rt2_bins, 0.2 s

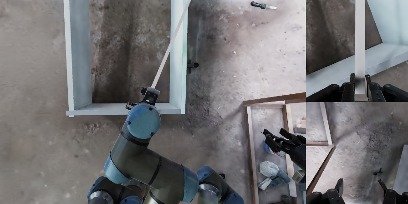R 374 -310 415, 47 0 -88, -1 100 -1, 63. L 461 187 341, 11 -1 -99, -39 -92 -4, 20. Camera 444 188 993, 8 -6 -100, 0 -100 6

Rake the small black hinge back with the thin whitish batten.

0 128 128 128 128 128 128 70 94 97 127 132 133 109 254
